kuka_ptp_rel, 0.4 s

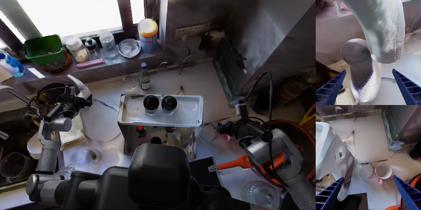R joints 43 -94 -71 -136 -97 65 -62, 347 -318 315, 59 16 -79, 24 -97 -1, 103. L joints -2 47 12 -96 57 38 102, 496 438 108, 85 -8 -52, -9 -100 0, 99. Camera 29 -17 1215, 37 2 -93, 10 -99 2

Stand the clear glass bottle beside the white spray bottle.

L: PTP_REL {A1 9.83, A2 3.95, A3 9.61, A4 -14.55, A5 2.11, A6 6.69, A7 -6.77}
L: GRIP(100.3)
